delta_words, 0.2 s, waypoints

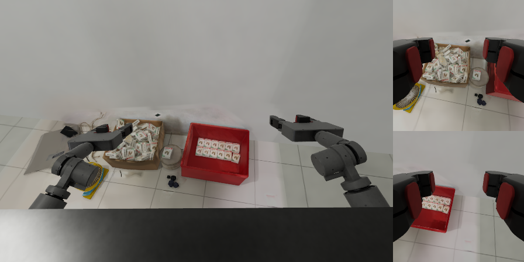R 438 742 576, 5 65 76, 100 -5 -2, 106. L -425 809 579, -2 64 77, 100 2 1, 106. Base. Camera 1514, -1 83 56, 100 1 0

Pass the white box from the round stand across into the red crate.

B509503499
